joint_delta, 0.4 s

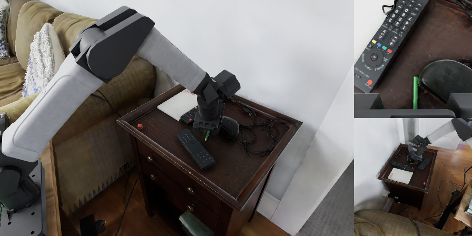R joints 4 143 98 -20 -21 -37, 509 70 14, 36 39 -85, 71 -70 -2, 33. Camera 187 -368 526, 33 70 -64, 89 -45 -2

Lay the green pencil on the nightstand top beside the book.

R502502496515509510501
